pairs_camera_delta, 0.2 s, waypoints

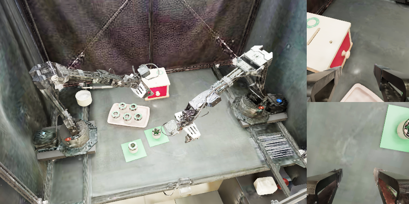R 141 166 1112, -16 71 69, -48 -66 57, 52. L -22 -61 1235, 64 16 75, 51 64 -57, 52. Camera 1040, 0 -66 -75

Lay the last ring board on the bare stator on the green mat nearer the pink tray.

R: position x=+0 y=+0 z=+0 rotation rx=+0.0 ry=-0.1 rz=+0.1 grip=+1 | L: position x=+13 y=-41 z=+20 rotation rx=+0.7 ry=-2.0 rz=-3.4 grip=+1
